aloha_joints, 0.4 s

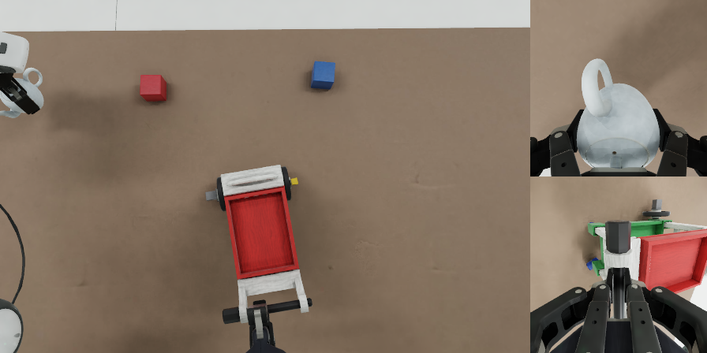R joints -7 -42 58 -131 21 126 -58, 302 11 255, 41 5 -91, 90 12 41, 14. L joints 8 49 -9 -52 15 94 50, 730 544 87, -15 14 -98, -73 -68 1, 73. Camera 454 0 873, 12 0 -99, -1 -100 0
[0.137, 0.853, -0.165, -0.902, 0.270, 1.638, 0.877, 0.83, -0.126, -0.730, 1.008, -2.293, 0.372, 2.191, -1.005, 0.16]

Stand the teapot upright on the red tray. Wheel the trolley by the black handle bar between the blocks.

[0.130, 0.795, -0.168, -0.968, 0.261, 1.642, 0.836, 0.37, -0.126, -0.730, 1.008, -2.292, 0.372, 2.191, -1.007, 0.00]
